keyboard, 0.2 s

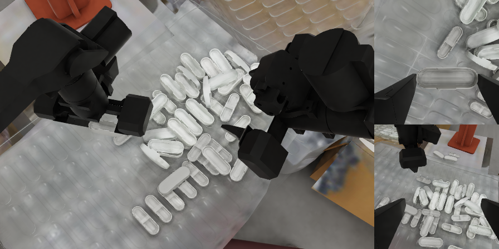R 68 552 224, -67 66 35, 46 -1 89, 86. L -157 707 242, 9 99 -9, 97 -11 -23, 67. Camera 829, -2 95 33, 100 2 0

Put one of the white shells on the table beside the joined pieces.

L> a15 r15 w14 i2 q8 x4
